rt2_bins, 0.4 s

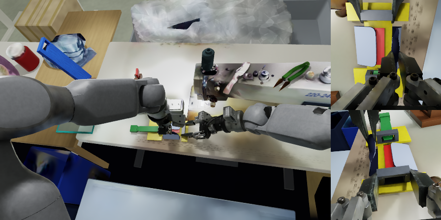R 482 89 18, 3 88 -47, 100 -3 0, 42. L 458 138 50, 0 -8 -100, -100 3 0, 8. Camera 154 -2 870, 44 18 -88, 8 -98 -16

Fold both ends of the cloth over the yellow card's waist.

0 128 128 128 128 128 128 255 133 128 126 128 128 128 255
